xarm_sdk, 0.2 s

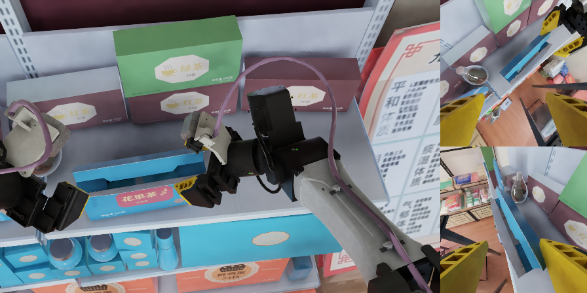R 387 -29 160, 25 83 -49, 95 -31 -5, 80. L 341 167 247, 45 -40 -80, -65 -76 2, 94. Camera 15 -4 856, 50 -11 -86, -14 -99 4
right.set_servo_cartesian([386.5, -29.1, 160.2, -174.7, -60.4, 67.3])
right.set_gripper_position(719)
left.set_servo_cartesian([341.4, 166.9, 247.2, 178.9, -37.3, -39.7])
left.set_gripper_position(844)

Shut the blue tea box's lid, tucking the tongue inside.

right.set_servo_cartesian([387.4, -29.5, 156.1, -176.5, -59.2, 68.8])
right.set_gripper_position(718)
left.set_servo_cartesian([342.7, 166.7, 247.1, 179.1, -37.4, -39.8])
left.set_gripper_position(850)
